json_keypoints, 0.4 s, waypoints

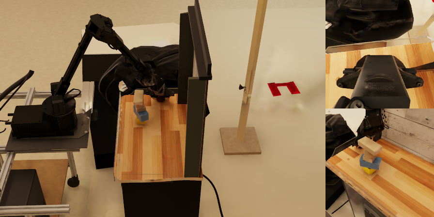R 322 148 21, 11 60 -79, 99 -17 1, 31. Camera 248 -1024 966, 5 76 -65, 100 -7 0
{"arm": {"points": [309.3, 76.7, 116.2, 297.4, 152.7, 20.7, 347.5, 144.2, 21.2]}}

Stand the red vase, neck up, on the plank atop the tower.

{"arm": {"points": [292.1, 48.4, 225.5, 283.0, 123.5, 129.8, 326.5, 116.3, 130.1]}}
